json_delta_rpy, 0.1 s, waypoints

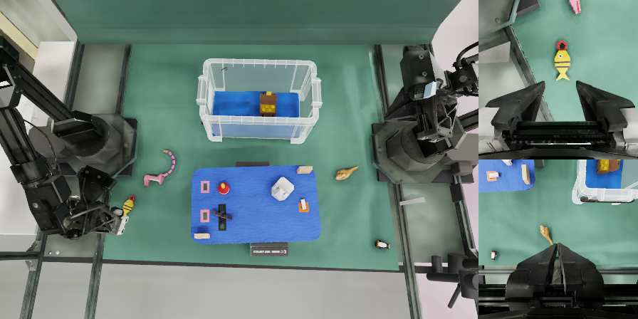R -28 -272 311, 0 43 -91, 100 1 0, 0. L -199 378 72, 29 -11 -95, -33 -94 1, 41. Camera -302 24 873, 30 2 -95, 2 -100 -1

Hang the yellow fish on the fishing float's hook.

{"right": {"position": {"x": -0.6, "y": 0.3, "z": 0.2}, "rotation": {"roll": -0.1, "pitch": -0.1, "yaw": 0.1}}, "left": {"position": {"x": 0.9, "y": -4.2, "z": -1.6}, "rotation": {"roll": -0.3, "pitch": -1.6, "yaw": 1.2}}}
